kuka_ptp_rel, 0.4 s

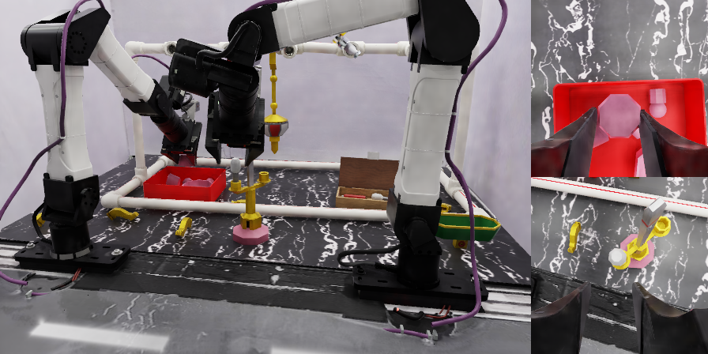R joints 94 87 75 -60 49 74, 89 16 194, 75 23 -62, 23 -97 -8, 45. L joints -12 94 51 4 -7 -6, 421 233 87, 78 -4 -62, -5 -100 0, 45. Camera -589 -155 383, 94 15 -31, 16 -99 0

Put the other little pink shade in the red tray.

R: PTP_REL {A1 0.08, A2 -0.04, A3 0.04, A4 -0.18, A5 0.02, A6 0.12}
R: GRIP(45.9)
L: PTP_REL {A1 0.04, A2 1.05, A3 -1.30, A4 1.36, A5 0.04, A6 0.05}
L: GRIP(60.5)
